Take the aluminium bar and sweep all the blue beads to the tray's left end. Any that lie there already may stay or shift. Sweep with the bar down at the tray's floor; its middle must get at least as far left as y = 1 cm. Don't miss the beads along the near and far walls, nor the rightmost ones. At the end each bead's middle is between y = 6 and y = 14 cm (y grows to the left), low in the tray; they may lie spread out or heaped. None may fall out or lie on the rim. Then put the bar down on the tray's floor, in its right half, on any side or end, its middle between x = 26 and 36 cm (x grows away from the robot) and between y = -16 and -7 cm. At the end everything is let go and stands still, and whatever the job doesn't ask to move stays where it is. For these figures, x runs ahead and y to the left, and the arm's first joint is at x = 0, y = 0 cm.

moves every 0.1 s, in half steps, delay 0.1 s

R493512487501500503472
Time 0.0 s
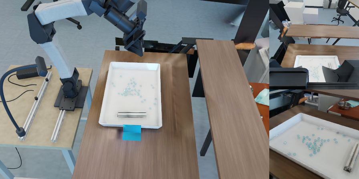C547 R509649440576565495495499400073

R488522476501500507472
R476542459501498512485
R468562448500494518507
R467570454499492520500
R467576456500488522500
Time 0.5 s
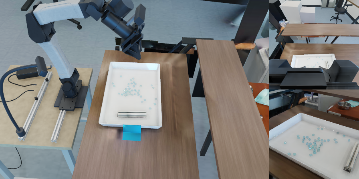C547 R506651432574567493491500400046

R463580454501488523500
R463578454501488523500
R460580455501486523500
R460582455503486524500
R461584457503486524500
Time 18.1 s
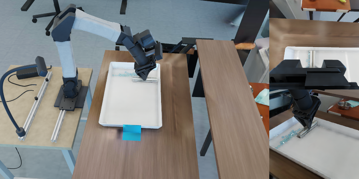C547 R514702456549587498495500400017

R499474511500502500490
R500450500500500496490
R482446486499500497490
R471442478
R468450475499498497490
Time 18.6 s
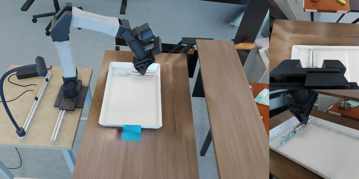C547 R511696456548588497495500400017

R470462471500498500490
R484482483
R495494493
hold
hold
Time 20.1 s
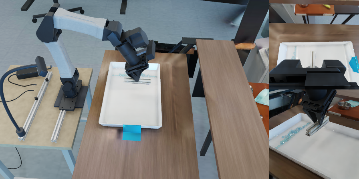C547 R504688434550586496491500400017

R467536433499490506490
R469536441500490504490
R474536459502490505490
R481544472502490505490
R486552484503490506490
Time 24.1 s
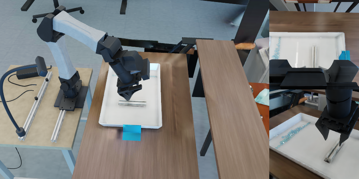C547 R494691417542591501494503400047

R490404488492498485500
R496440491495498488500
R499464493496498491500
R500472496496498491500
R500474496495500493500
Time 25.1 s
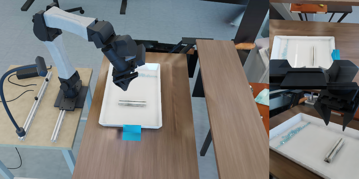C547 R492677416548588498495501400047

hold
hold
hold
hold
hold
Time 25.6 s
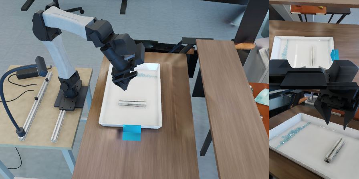C547 R492676416549587498495500400047

hold
hold
hold
hold
hold
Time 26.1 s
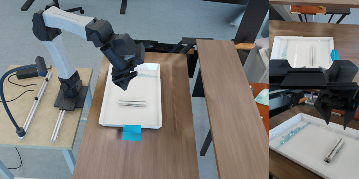C547 R492676416549587498495500400047

hold
hold
hold
hold
hold
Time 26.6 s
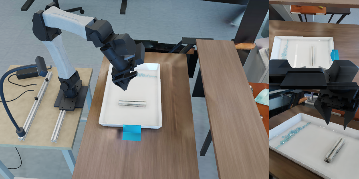C547 R492676416549587498495500400047

done
